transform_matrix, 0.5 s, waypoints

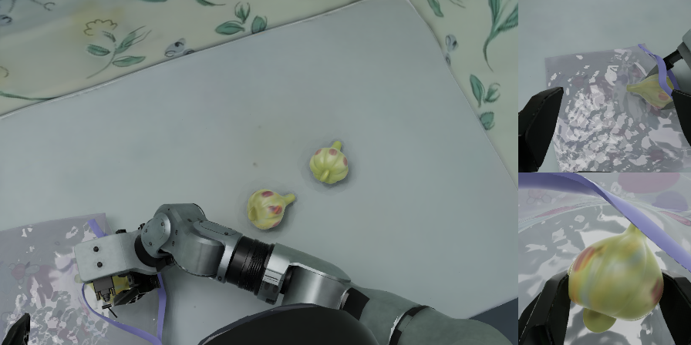R 243 183 36, -7 71 -70, 99 0 -10, 55. L 217 290 176, 75 -28 -60, -32 -95 5, 82. Camera 109 9 713, 30 -11 -95, -33 -94 0
right matrix: 0.071 0.995 -0.073 0.243 0.701 0.002 0.713 0.183 0.710 -0.101 -0.697 0.036; gripper: 0.055
left matrix: 0.587 -0.317 0.745 0.217 -0.152 -0.947 -0.283 0.290 0.795 0.053 -0.604 0.176; gripper: 0.082

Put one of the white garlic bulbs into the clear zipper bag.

right matrix: 0.070 0.995 -0.074 0.243 0.698 0.005 0.716 0.183 0.713 -0.102 -0.694 0.035; gripper: 0.067
left matrix: 0.587 -0.317 0.745 0.217 -0.152 -0.947 -0.283 0.290 0.795 0.052 -0.604 0.176
